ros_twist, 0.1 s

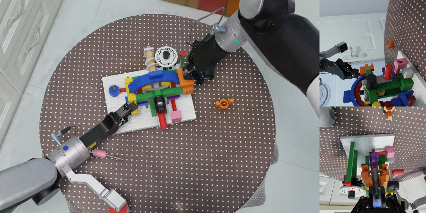R 515 -49 166, -16 47 -87, -97 -24 5, 14. L 433 78 122, 70 -71 -13, -4 15 -99, 16. Camera 123 -6 1075, 32 2 -95, 6 -100 0

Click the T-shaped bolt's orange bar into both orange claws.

right_twist: {linear: {x: 0.000, y: -0.010, z: -0.015}, angular: {x: 0.00, y: 0.00, z: 0.00}}
right_gripper: {position: 0.000}
left_twist: {linear: {x: 0.000, y: 0.000, z: 0.000}, angular: {x: 0.00, y: 0.00, z: 0.00}}
left_gripper: {position: 0.000}
